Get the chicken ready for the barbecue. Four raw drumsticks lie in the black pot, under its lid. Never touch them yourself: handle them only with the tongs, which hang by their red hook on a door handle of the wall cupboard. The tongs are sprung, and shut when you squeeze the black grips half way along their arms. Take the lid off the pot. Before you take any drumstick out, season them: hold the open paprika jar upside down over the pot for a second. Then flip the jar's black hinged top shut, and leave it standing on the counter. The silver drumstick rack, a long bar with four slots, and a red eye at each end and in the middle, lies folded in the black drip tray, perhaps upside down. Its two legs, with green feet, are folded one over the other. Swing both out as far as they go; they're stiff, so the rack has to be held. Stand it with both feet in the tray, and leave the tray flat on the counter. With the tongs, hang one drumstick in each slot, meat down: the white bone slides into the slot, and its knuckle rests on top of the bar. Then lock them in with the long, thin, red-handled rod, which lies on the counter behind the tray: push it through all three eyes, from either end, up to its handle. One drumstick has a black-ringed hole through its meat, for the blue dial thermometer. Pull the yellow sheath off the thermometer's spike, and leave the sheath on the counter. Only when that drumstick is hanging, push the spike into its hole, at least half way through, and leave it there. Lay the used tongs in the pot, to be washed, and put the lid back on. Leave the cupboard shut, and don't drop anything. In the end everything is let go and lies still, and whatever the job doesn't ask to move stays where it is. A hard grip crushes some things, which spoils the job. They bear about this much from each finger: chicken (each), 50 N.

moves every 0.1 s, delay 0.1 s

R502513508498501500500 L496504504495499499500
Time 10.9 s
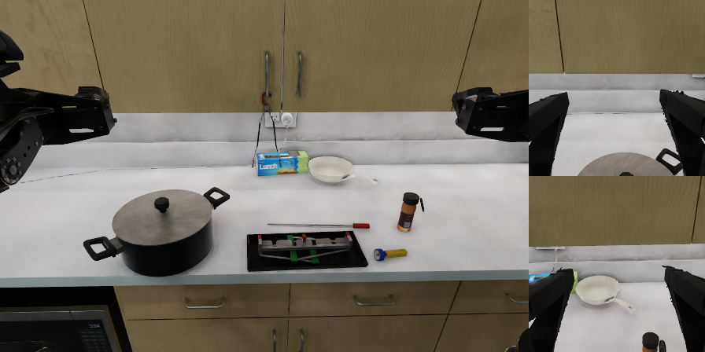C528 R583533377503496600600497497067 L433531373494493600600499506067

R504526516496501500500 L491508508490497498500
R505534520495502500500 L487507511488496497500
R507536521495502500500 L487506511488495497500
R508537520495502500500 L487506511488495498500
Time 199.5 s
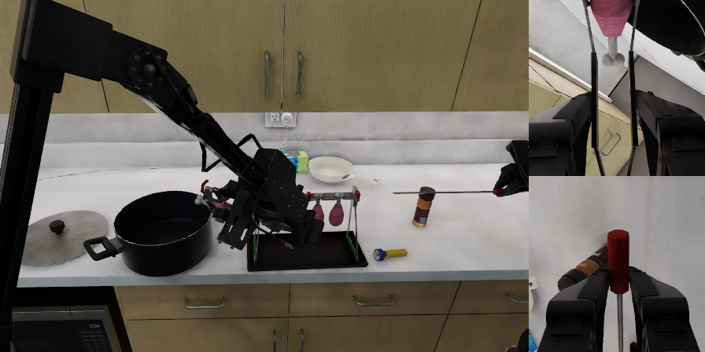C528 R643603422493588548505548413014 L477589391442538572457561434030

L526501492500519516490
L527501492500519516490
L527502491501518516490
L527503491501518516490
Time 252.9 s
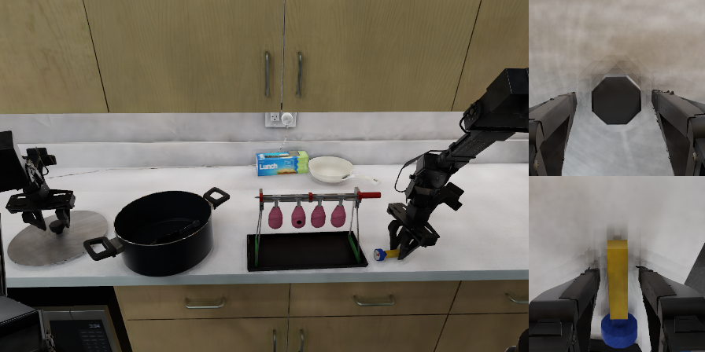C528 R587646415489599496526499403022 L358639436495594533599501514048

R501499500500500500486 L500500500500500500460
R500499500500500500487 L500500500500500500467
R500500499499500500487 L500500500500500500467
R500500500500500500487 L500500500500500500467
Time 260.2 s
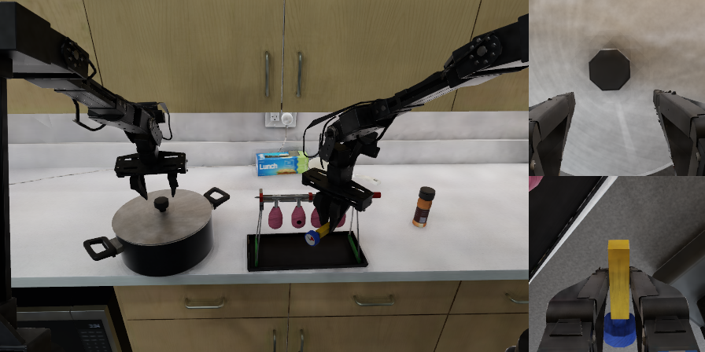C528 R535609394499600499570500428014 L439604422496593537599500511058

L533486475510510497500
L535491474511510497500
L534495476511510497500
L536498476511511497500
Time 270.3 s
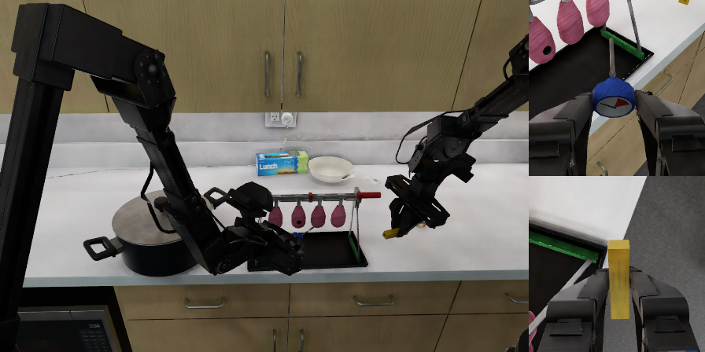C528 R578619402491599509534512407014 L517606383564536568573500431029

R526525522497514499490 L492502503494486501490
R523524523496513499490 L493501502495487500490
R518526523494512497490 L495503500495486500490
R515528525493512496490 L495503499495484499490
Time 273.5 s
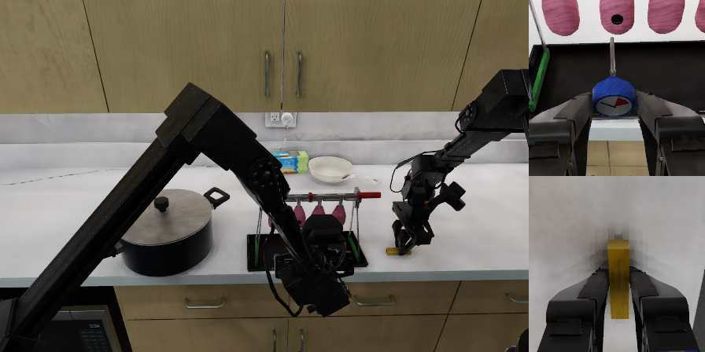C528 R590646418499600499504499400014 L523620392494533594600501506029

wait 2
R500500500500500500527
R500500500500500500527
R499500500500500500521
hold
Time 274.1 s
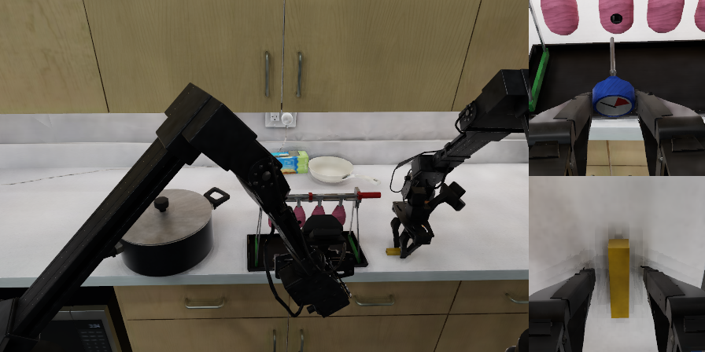C528 R590646418499600499504499400037 L523620392494533594600501506029

hold
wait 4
R499481498501501501500
R497462497501502502500
R490458491505506506500
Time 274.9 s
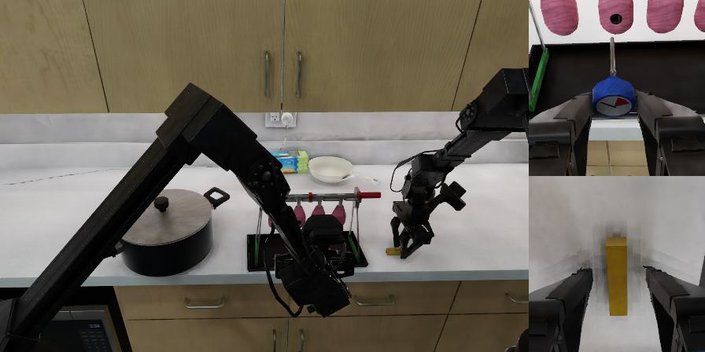C528 R589644418498600499503499400039 L523620392494533594600501506029

R483466484508509509500
R478474478509511511500
R477476476508513511500
R483482482506510508500
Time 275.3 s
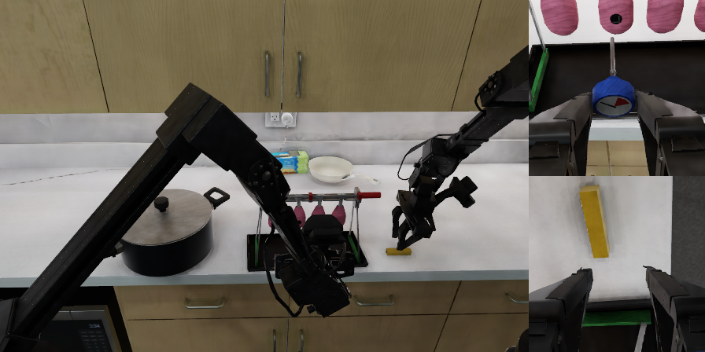C528 R583633412488599507492506401039 L523620392494533594600501506029

R477479479505509509500
R467474474504510512500
R457468472504510515500
R453467473503509517500
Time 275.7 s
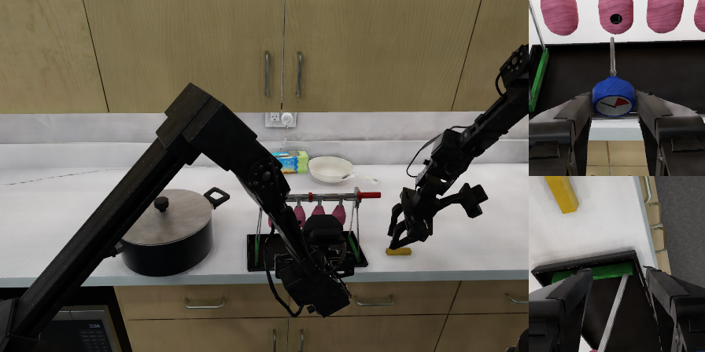C528 R574625404476596515478509403039 L523620392494533594600501506029

R451467477502507519500
R451467480501506520500
R454467486501504520500
R456467492502503520500
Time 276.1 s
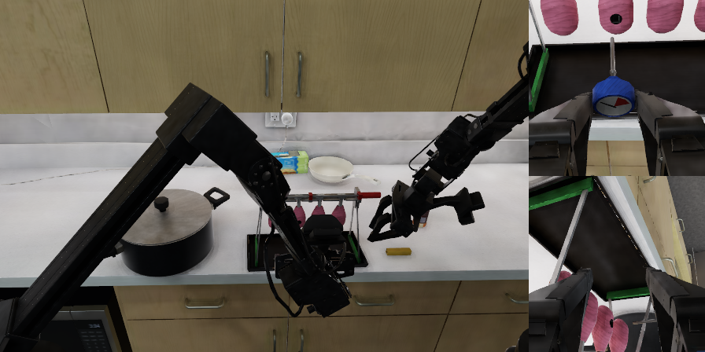C528 R558613397457588520468505405039 L523620392494533594600501506029

R463469500503504520500
R470471506504506520500
R482477515506508518500
R491480521507510517500
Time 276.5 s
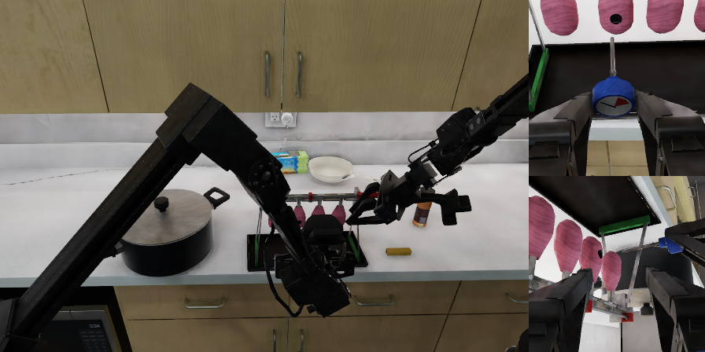C528 R546602398439574526462501407039 L523620392494533594600501506029

R498489515504508511500
R503498506501505506500
R503503501499502502500
R503506499
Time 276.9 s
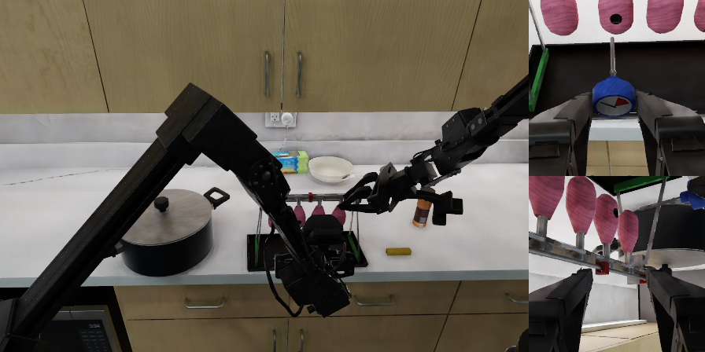C528 R543597403432565534456502410039 L523620392494533594600501506029

R503506498
R503506499
R503505499
R501503499
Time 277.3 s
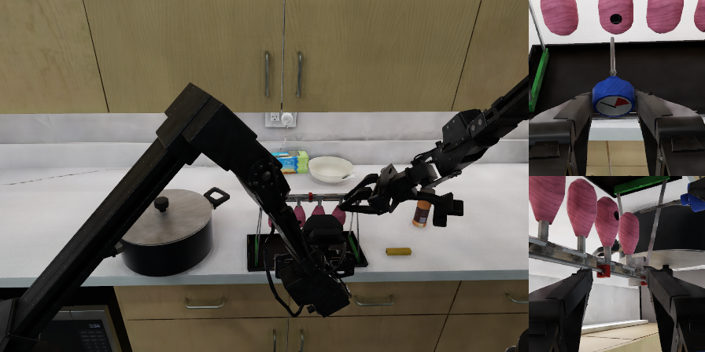C528 R544598403432565534456501410039 L523620392494533594600501506029

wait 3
L501500503
L503501507501500500490
L503501510
L502502510
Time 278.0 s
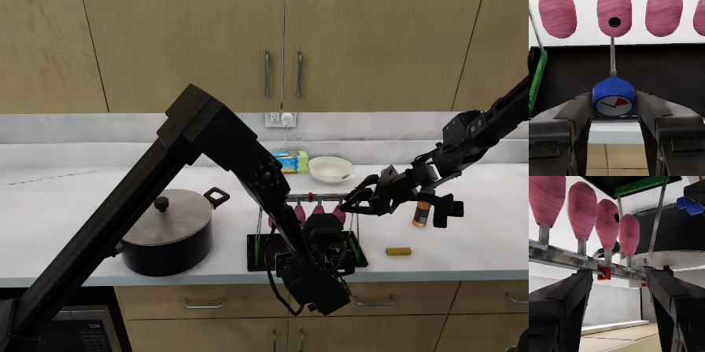C528 R544599403432565534456500410039 L523620394494533594600501506029

L502501507
L501501506
L502502506
L502502507
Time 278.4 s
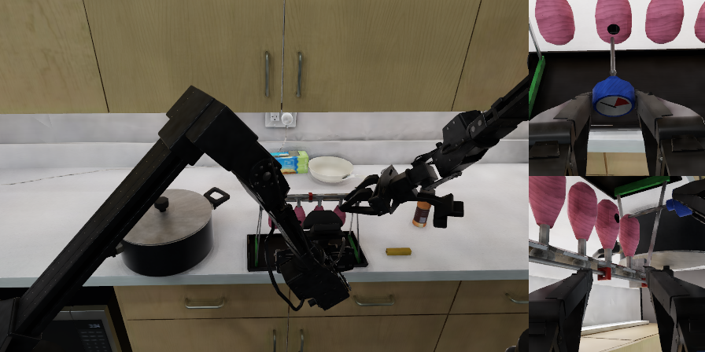C528 R544599403432565534456500410039 L523620396494532594600501507029

L501503508
L501502505
L501502502
hold
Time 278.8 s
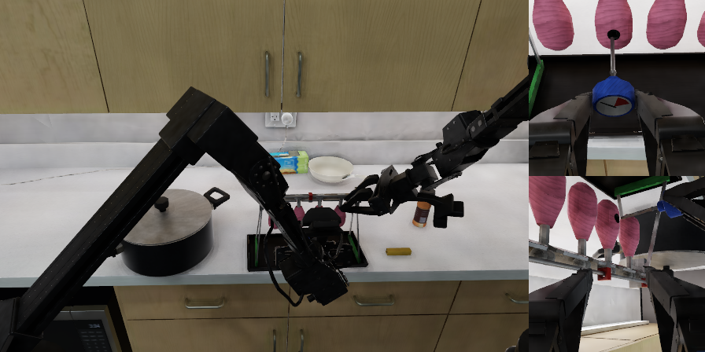C528 R544599403432565534456500410039 L523620398493532594600501507029

L502501500
L502501500
L502501500
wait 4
L500500500
L500499501
L500499503
L500499505
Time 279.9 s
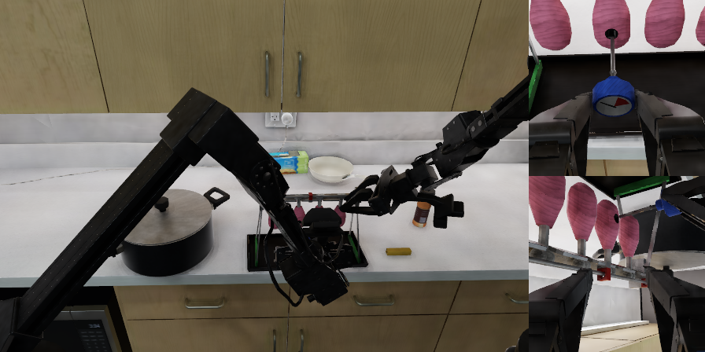C528 R544599403432565534456500410039 L524621399494532594600501506029

L499499506
L498500506
L498501506
L499500506
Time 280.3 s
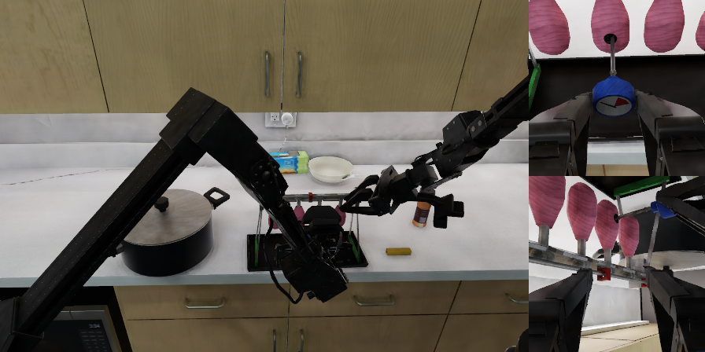C528 R544599403432565534456500410039 L524620400494532594600501506029

L499501506
L499500506
L498501504
L499500502
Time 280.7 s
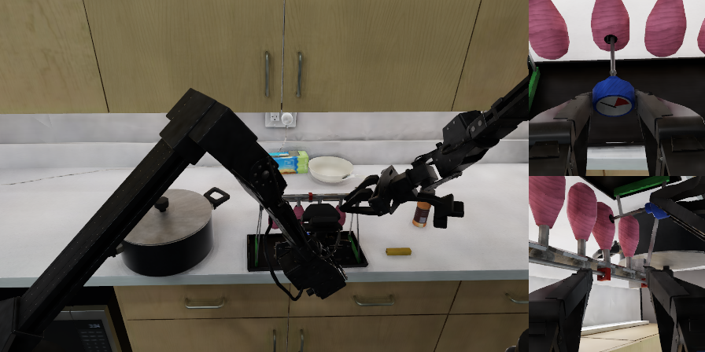C528 R544599403432565534456500410039 L524620402494532594600501506029

L499500502
L499500502
hold
hold
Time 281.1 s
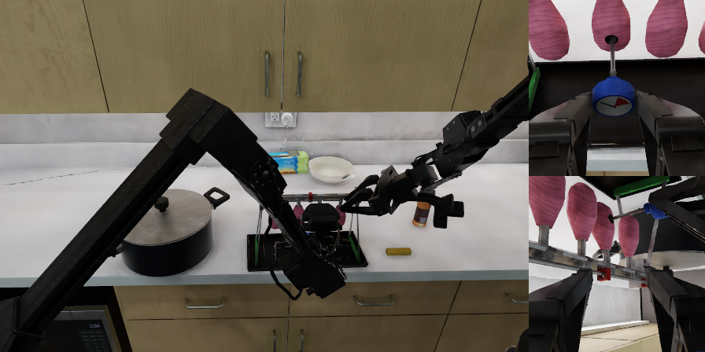C528 R544599403432565534456500410039 L523620402494532594600501506029

hold
hold
hold
hold
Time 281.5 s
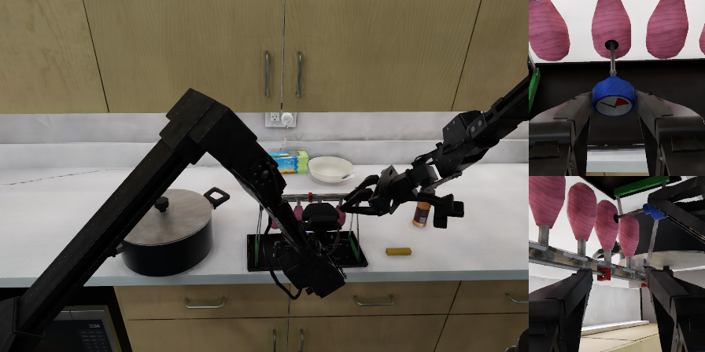C528 R544599403432565534456500410039 L523620402494532594600501506029

hold
L499500501
L499500503
L499500504
L499499505
L500499505
L501499505
